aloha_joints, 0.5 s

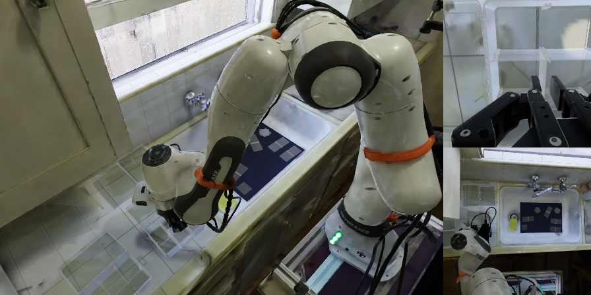R joints 43 28 2 -128 -7 157 -40, 377 387 44, 1 0 -100, -100 -2 -1, 18. Camera -49 565 868, 51 -46 -73, -67 -74 0
[0.742, 0.481, 0.044, -2.242, -0.118, 2.737, -0.706, 0.21]

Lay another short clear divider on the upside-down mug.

[0.740, 0.458, 0.046, -2.254, -0.116, 2.729, -0.708, 0.21]
